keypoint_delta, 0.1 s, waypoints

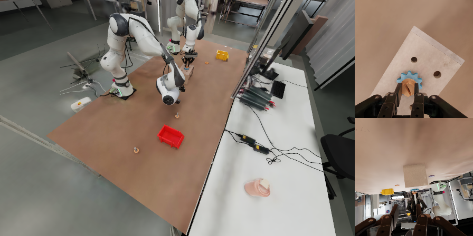R 53 669 843, 22 37 90, -95 -10 28, 35. L 147 717 1231, -1 100 0, -98 -1 -22, 25. Camera 882, 5 80 59, 100 -6 0

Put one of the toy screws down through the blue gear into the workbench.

R500500500504501499496499501 L500521501524500507476500497
